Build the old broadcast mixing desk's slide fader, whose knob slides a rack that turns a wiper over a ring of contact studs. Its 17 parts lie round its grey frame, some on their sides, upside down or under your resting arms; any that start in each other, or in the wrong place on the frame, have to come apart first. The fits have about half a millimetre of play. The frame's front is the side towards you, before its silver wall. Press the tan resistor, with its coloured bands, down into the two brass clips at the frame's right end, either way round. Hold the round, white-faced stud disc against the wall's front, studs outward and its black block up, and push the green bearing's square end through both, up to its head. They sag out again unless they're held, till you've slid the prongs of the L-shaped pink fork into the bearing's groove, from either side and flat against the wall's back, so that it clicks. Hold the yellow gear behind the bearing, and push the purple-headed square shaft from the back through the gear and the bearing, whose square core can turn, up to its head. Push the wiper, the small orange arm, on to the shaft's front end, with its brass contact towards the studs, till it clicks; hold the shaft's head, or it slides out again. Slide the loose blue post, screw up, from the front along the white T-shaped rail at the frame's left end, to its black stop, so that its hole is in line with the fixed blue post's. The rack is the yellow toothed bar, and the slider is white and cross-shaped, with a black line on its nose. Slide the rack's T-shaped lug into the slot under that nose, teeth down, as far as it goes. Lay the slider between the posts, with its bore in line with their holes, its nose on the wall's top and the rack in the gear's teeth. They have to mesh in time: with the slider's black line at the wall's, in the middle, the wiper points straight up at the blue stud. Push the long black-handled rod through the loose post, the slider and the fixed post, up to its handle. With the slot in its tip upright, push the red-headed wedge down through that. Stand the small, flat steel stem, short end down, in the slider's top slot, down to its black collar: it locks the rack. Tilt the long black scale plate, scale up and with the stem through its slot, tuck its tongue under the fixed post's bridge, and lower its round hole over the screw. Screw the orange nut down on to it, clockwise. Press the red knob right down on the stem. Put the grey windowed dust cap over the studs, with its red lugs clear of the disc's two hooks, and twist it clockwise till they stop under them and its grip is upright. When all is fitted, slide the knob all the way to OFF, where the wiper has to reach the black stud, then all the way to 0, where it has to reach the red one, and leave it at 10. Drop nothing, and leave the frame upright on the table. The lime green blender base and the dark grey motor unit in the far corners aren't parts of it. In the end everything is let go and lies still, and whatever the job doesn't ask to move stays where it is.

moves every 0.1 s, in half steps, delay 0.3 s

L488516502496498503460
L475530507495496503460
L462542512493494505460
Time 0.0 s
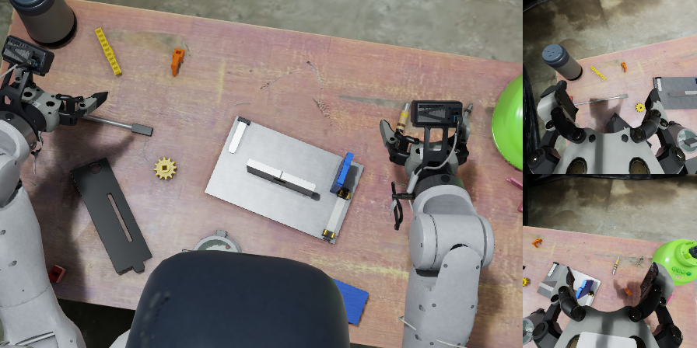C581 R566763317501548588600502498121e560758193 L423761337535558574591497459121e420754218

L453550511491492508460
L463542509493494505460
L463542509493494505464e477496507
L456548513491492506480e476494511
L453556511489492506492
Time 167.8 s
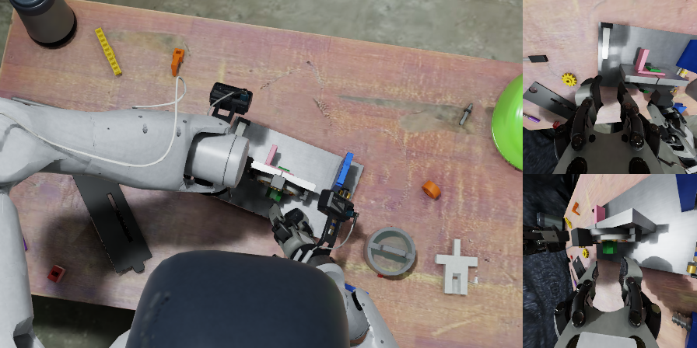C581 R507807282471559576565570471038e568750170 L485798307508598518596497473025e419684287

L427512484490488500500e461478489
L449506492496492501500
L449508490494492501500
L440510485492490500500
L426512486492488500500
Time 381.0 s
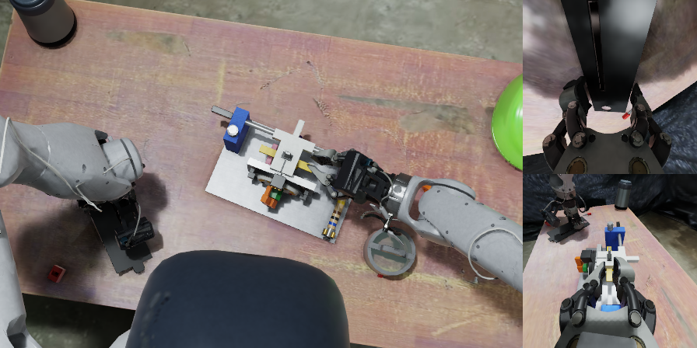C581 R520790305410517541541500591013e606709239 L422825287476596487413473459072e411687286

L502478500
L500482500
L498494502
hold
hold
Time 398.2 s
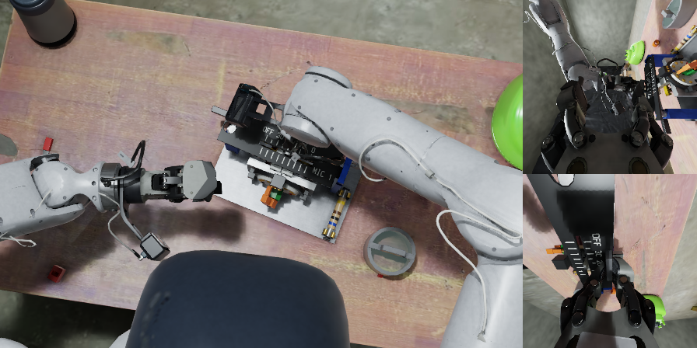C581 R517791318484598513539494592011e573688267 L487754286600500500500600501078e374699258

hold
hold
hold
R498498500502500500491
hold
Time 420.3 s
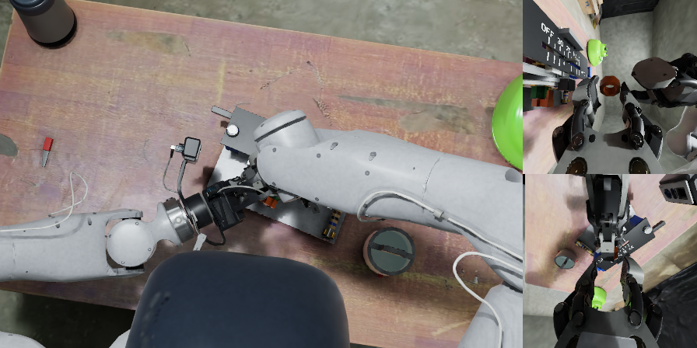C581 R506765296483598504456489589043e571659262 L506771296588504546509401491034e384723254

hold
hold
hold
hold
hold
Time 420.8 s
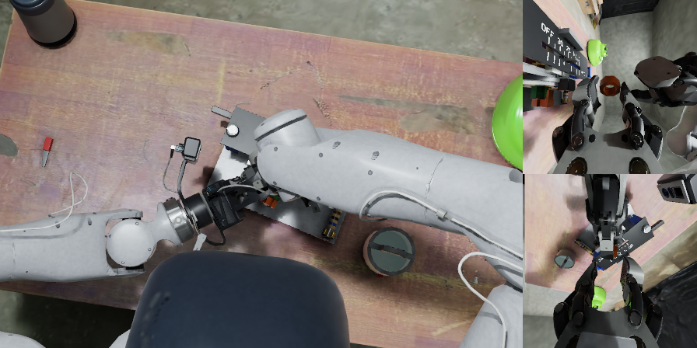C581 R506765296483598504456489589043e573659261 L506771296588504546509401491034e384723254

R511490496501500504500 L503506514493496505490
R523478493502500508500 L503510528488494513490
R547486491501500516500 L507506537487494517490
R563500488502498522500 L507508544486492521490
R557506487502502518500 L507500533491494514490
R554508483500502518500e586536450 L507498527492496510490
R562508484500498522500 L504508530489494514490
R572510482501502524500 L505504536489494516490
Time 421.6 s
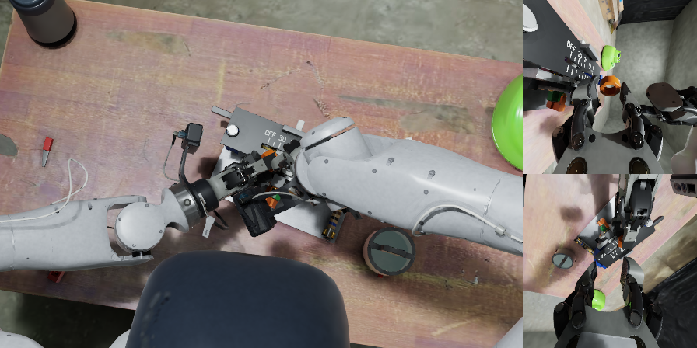C581 R515763294472596506455482588043e588661254 L507775304583523550524403504034e385721257

R544508487499504515500 L506498521494496509490
R544508485499502516500 L502498518494496509490e505502503
R556506485502498522500 L496508521489494514490
R574512481499502525500 L497504527489492514490
R545508489499502515500 L502500518494496509490
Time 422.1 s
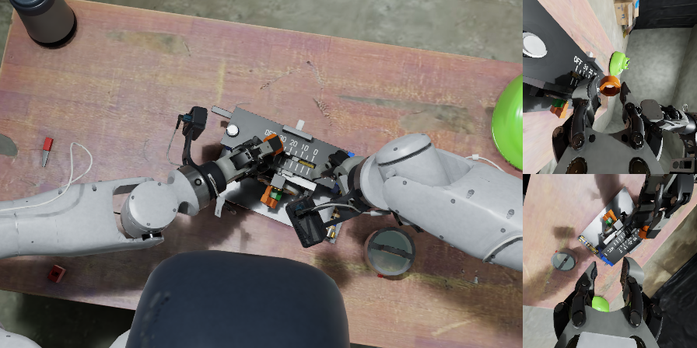C581 R528765291456590507457473586043e607670239 L507778311577538551536408514034e387719261

R547508491499504515500 L500498518494496509490
R556506485502500522500 L490508520489494516490
R573512486500504522500 L491502526489494516490
R569510486500502522500e516520438 L487500527486492521490
R569510488502502522500e512516447 L481500528483490526490
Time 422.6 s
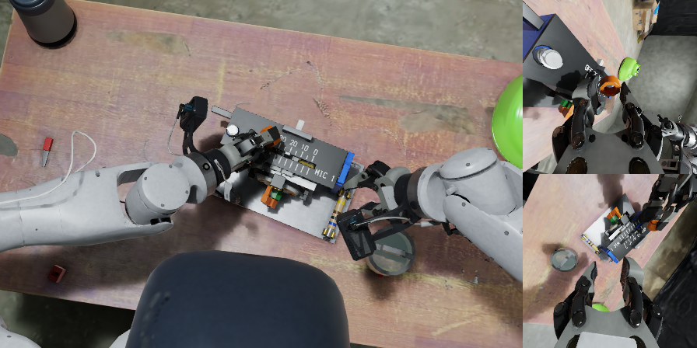C581 R541766287441581506460464584043e617678222 L505781316568553551547415525034e389719263

R556506493501502516500 L481496526483490526490
R540504496500502512500 L478496525483490526490
R518502498 L478492523482490524490
R508502500 L478490523482490524490
L477488517480490524490
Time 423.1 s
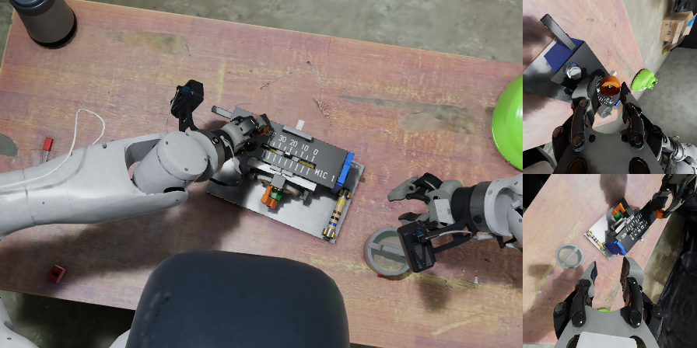C581 R556768284427568507467456584043e621684208 L498784321547577543563437544034e395716269

L478486511480488524490
L479486508480488522490e534462536
L480490502478490521490e536448540
L476492503478490525490
L481492498476490523490
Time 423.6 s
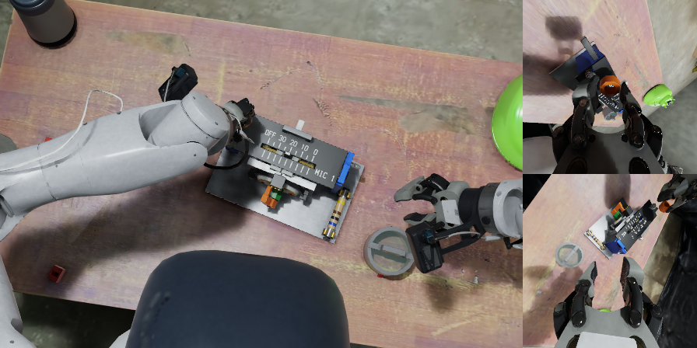C581 R557768284427568507468456584043e621684208 L491783322524593529570463562034e403711276

L490498492473490520490e550422539
L487506496475490519490
L492512500484494513490
L495514503493496507490
L498514500495498503490
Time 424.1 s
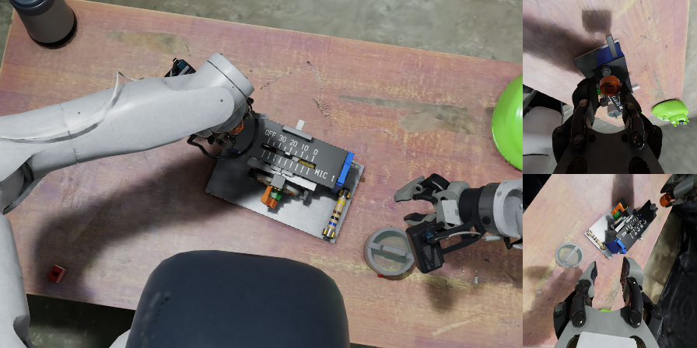C581 R557768284427568507468456584043e621684208 L487783319504600505567493574034e413698285

L498508498496488503490e515474505
L496502503500478502490
L497500505502472502490
Re499488504 L498500500500464502490
Re499488504 L498500498500472502490e504486501
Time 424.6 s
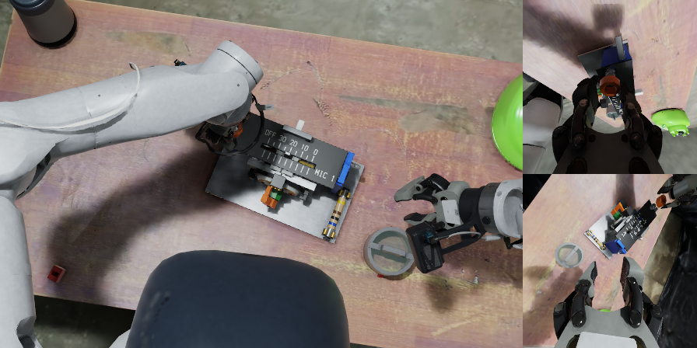C581 R557768284427568507468456584043e621684208 L487786319501600501560499580034e420691287

L498500500500482500490e502490502
L498506500500492500490
L498512500
L498516500
L498516498
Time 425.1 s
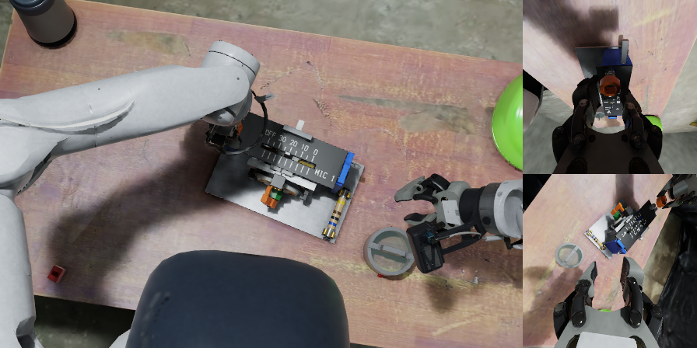C581 R557768284426567507468456584043e621683208 L486786319500600501542499591034e421689287

L498512498
L498506498
hold
hold
hold
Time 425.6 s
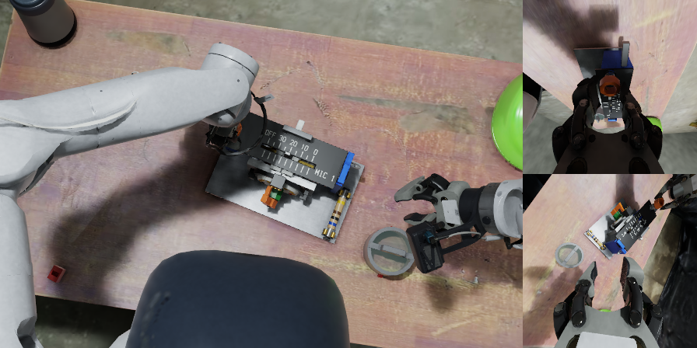C581 R557768284427567507468456584043e621683208 L486788319500600501542499591034e421690287

L500506500
L500508498
L500506498
hold
L500506500
L500508500
L500508498
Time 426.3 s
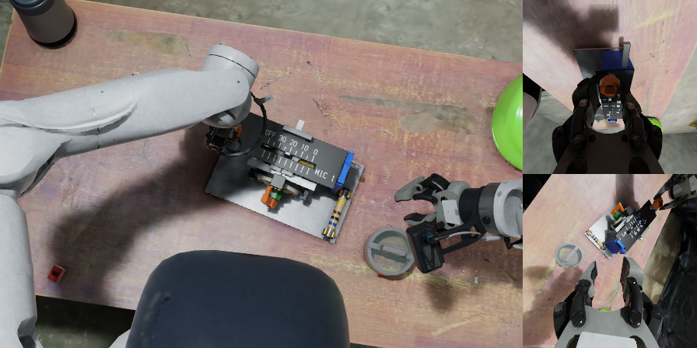C581 R557768284427567507468456584043e621683208 L486789319500600501541499591034e421691287

L500508500
L500510500
L500510500
L500506498
hold
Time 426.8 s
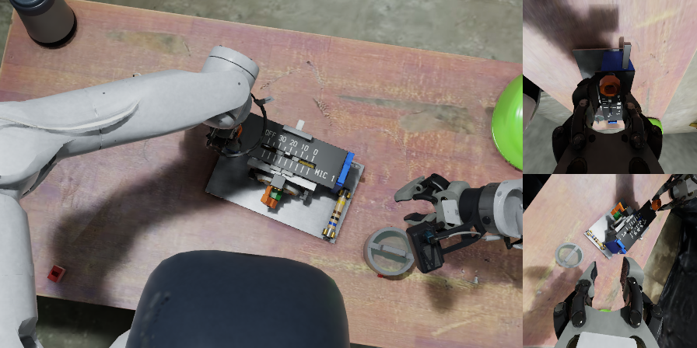C581 R557768284427567507468456584043e621683208 L486791319500600501541499591034e421692287

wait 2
L500504500
L500508500
L500512500
L500512500
L500508498
L498508498
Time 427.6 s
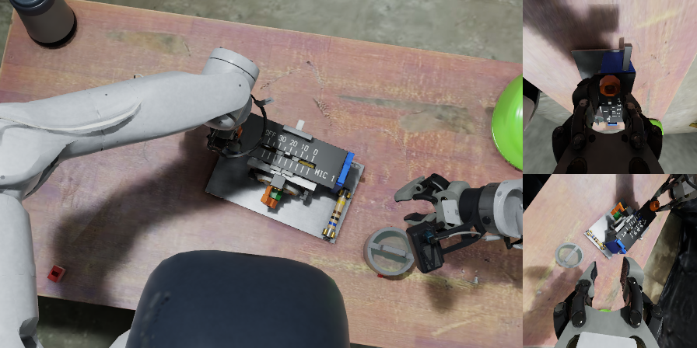C581 R557768284427567507468456584043e621683208 L486792319500600502541499591034e422693287

L497508496
L497508496
L498508498
L498508498
L498508498
L498508498
L498508498
L498508498
L498508498
L497508496
L497508496
L498506498
L498502498
L498504498500516502490
L498504498500532502490
L498504498500554500490
L498504498500570500490
L498504498500578500490e530444508
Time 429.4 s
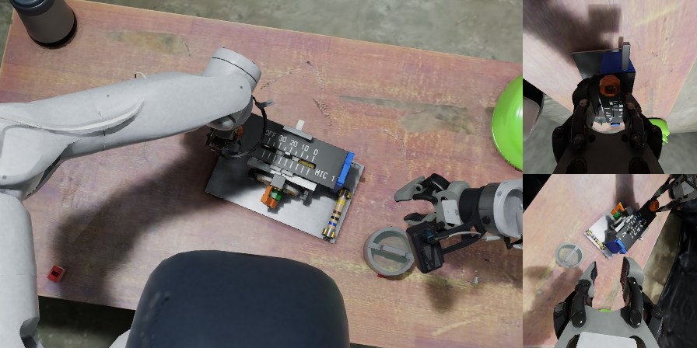C581 R557768284427567507468456584043e621683208 L486793319500600502550499587034e423692287

L494504501502586502490
L494504501503600504490e548436505
L494504499503608504490e555434501
L492504502503616504490e556440497
L492504500501616506490e550456496
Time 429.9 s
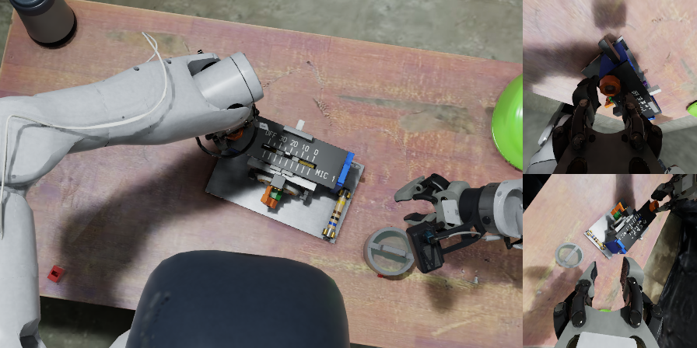C581 R557768284427567507468456584043e621683208 L487793319502600502593497536034e428684288

L492504500503602505490
L494504501502590502490
L494504501500588502490
L494504501500588502490
L494504501502588502490e504502499
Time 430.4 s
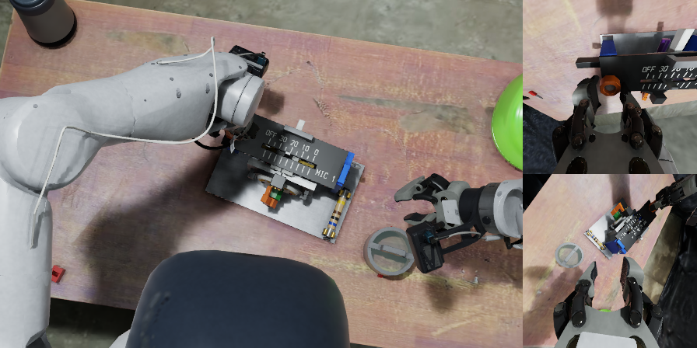C581 R557768284427567507468456584043e621683208 L489793319504600501582497443034e437674288

L496504503502588502490e498506500
L500504500500586500490
L500504500500586500490
L496504501502588502490
L498504500502588502490e494506501
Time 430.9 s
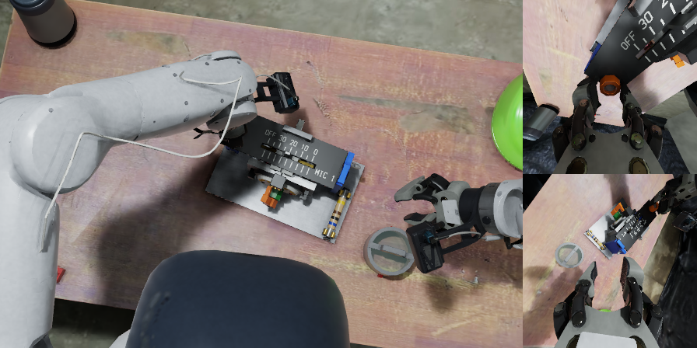C581 R557768284427567507468456584043e621683208 L489793318503600499510498401034e440672287

L498504500502588502490e487514505
L502504500500586498490
L502504498498586498490
L502504498500586500490
L502504498500588500490
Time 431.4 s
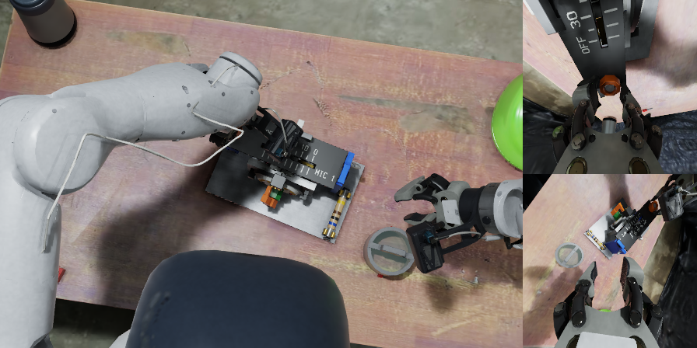C581 R557768284427567507468456584043e621683208 L488794317501600499432500427034e441672287

L502504498500588500490
L500504498500588500490
L498502498500590502490
L500502498500590502490
L499502496500590502490e515492495
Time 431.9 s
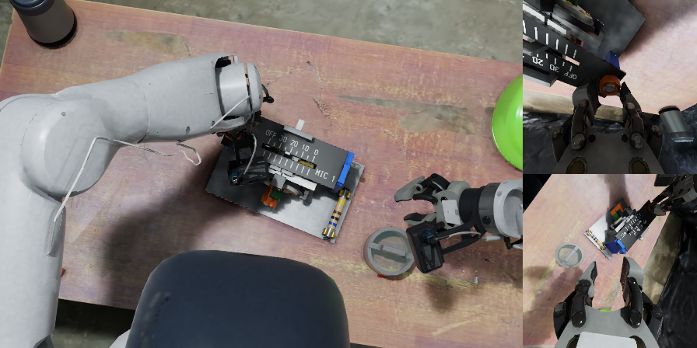C581 R557768284427567507468456584043e621683208 L487794317500600498400500502034e443671286

L499502496500590500490e509496496
L501502496500588500490
L499502496500580502465
L499502496500572502464
L500500498500550500464
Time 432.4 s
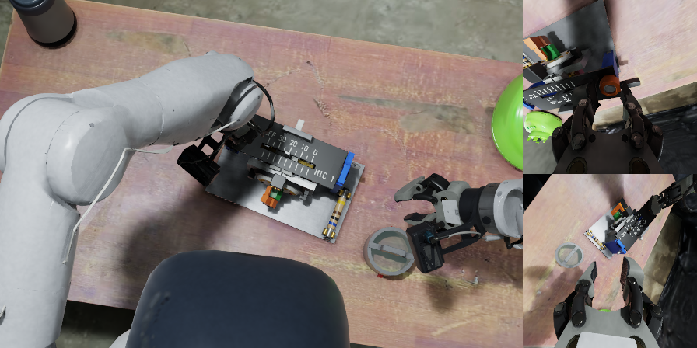C581 R557768284427567507468456584043e621683208 L486794318499600500436499576037e448668284

L500500498500530500490e494500501
L500500498500516500490e493502504
hold
hold
hold
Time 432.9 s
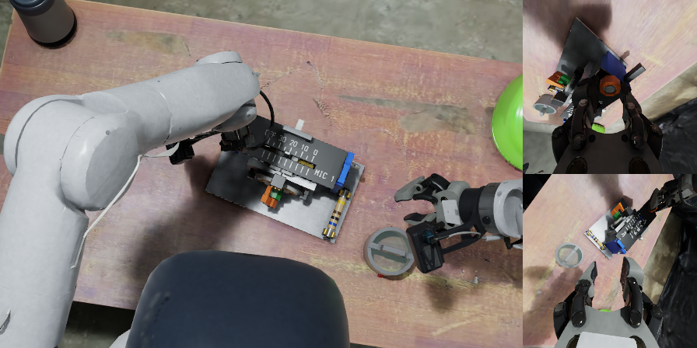C581 R557768284427567507468456584043e621683208 L486794318499600501472499596035e451667284

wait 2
L500500498500516500490
L500500498500534500490
L500500498500554502490
L500500498500566502490
L500500498500550500465
L502500500500534500464
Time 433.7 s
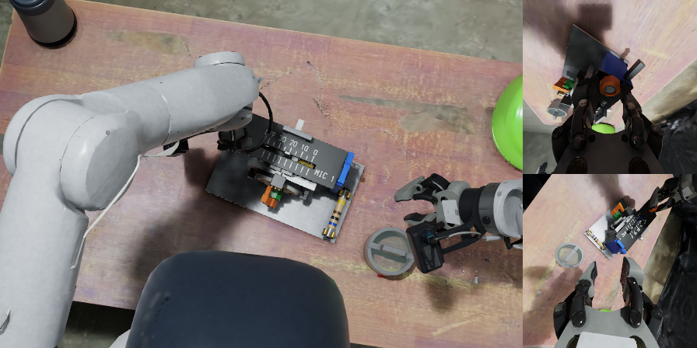C581 R557768284427567507468456584043e621683208 L486794318499600501496499600037e451667283

L504500497500518500464
L504500497e513498495
L504500497e511498496
L504500497
L505500497
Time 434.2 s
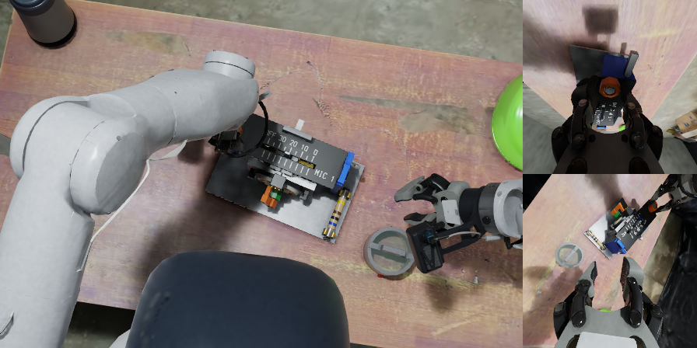C581 R557768284427567507468456584043e621683208 L485794319499600502523499597037e453666283

L505500497
L504500497
L504500497
L504500497
L504500497
L504500497
L504500499
L504500499
L502500500
hold
L502500500500500500514
L502500500500500500514e511498496
L502500500500500500512e511498496
L493498507
L496498509
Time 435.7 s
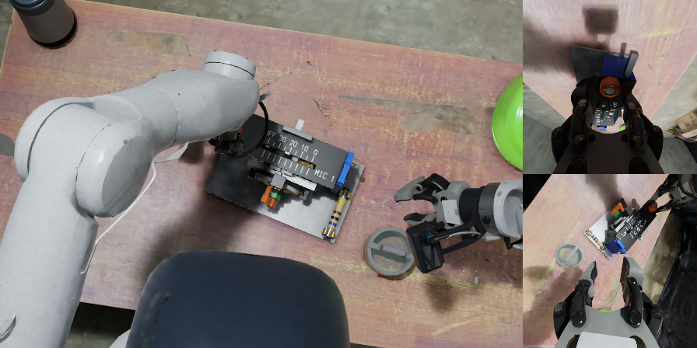C581 R557768284427567507468456584043e621683208 L486795318499600501524499597042e454666282

L496498509
L496496509
L498482509
L498468509
L498458511
L498456511
L498462511
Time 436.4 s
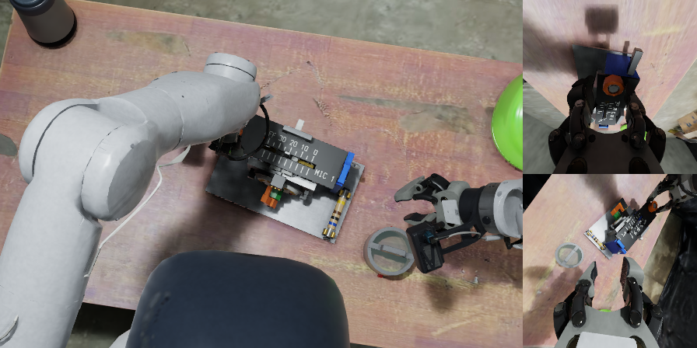C581 R557768284427567507468456584043e621683208 L486793317499600501524500597049e456664281

L498470511e508476488
L498484509e508486490
L496492509
L495496507
L498496509
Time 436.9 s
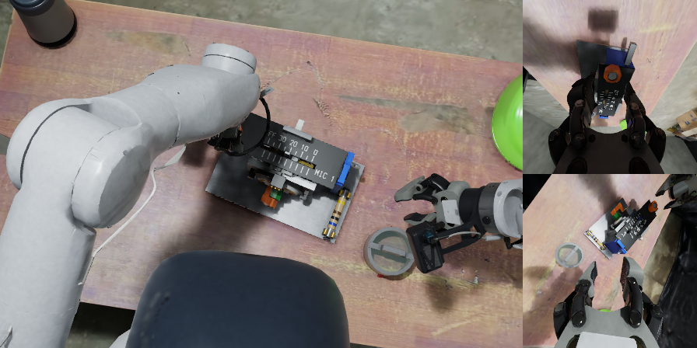C581 R557768284427567507468456584043e621683208 L486785318499600501524499597049e456658279

L498498509
L498498509
L498498509
L498496509
L498496509
L497498507
L497498507
L497498507
L497498507
L481504506502492500481
L466508505504486497481
L446516496503478495487
L436520494503472493500
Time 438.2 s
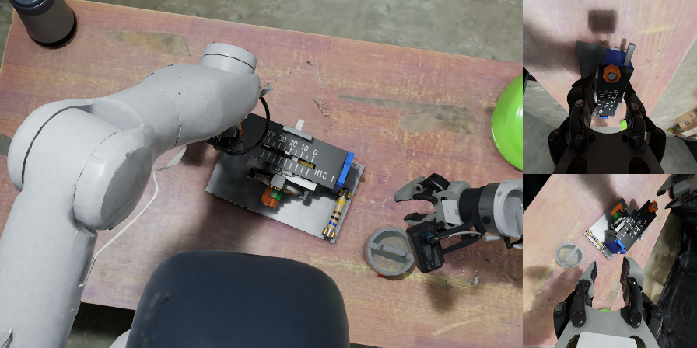C581 R557768284427567507468456584043e621683208 L485785318499600501523499597046e455657279

L452514495501480496500
L452514495501480496500e490494500
L444518497503474495500e486494501
L440516496504478499500
L446516494503478495500
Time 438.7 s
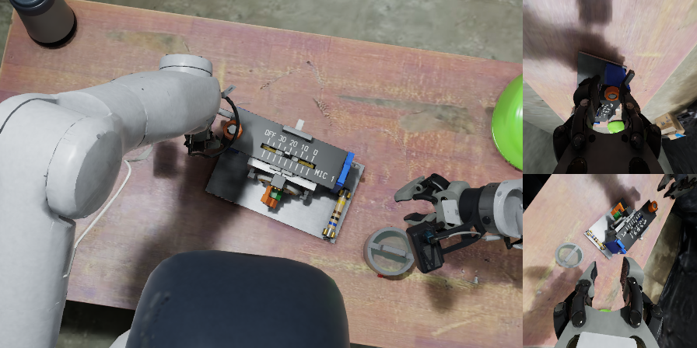C581 R557768284427567507468456584043e621683208 L473789317504600505502495600030e448656281

L438520494503474493500
L446518494501478496500e481504506
L447520490501476496500e481506506
L438522494503472495500
L443520491501478496500
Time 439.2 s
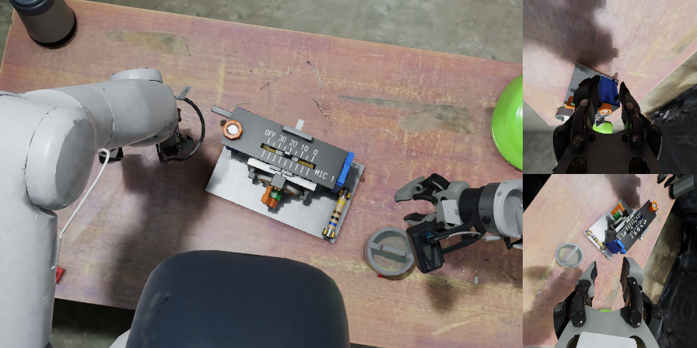C581 R557768284427567507468456584043e621683208 L458794316506599509480492598030e441656282

L446520492501478496500
L438522494503472493500
L443520491501478496500
L445520490501478496500
L440522494503472495500
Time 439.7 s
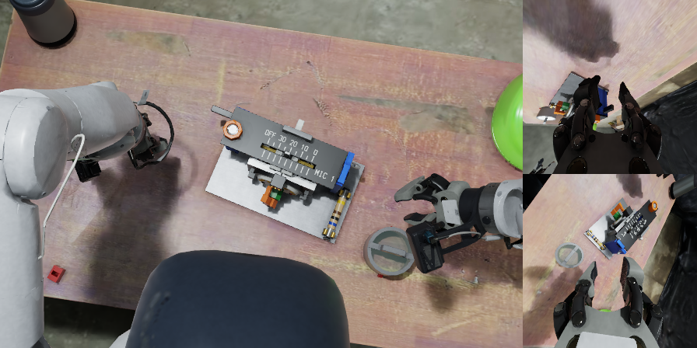C581 R557768284427567507468456584043e621683208 L444799316509599515458490590030e433658284

L445520490501476496500
L447520492503478495500
L438522494505472495500
L445520490501476496500
L445520490501478496500
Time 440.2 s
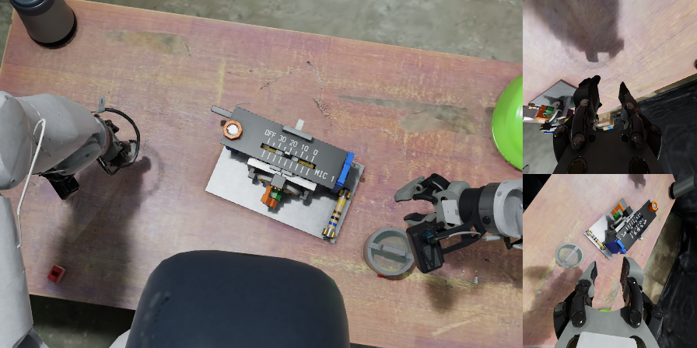C581 R557768284427567507468456584043e621683208 L431803315510598520440490580030e422662285

L438522496503474493500
L444520493501478496500
L446520494503476495500
L440522496505472493500
L443520491501478496500
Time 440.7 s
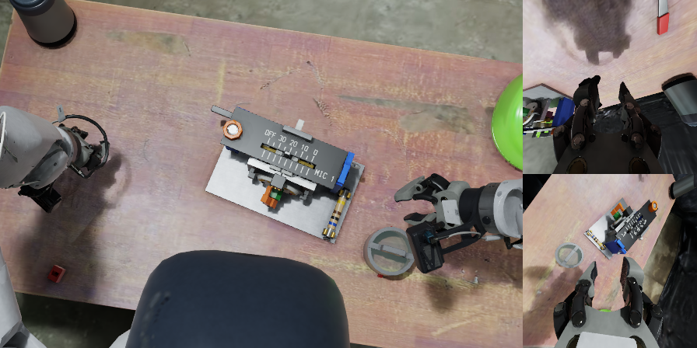C581 R557768284427567507468456584043e621683208 L416808313509597524424491564030e412667284

L446520492501478496500
L446520496503476495500
L446520492503476495500
L473510495502488498500
L477508496500490498500
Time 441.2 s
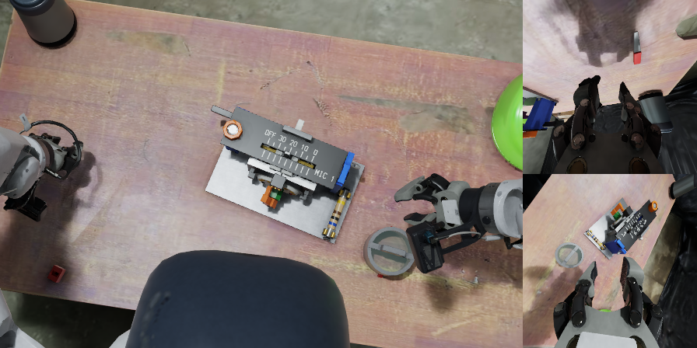C581 R557768284427567507468456584043e621683208 L404812313509595529412493548030e403671282

L475510499502488498500
L473510495502488498500
L479508496502492498500
L484506499502492498500
L487506498500494498500
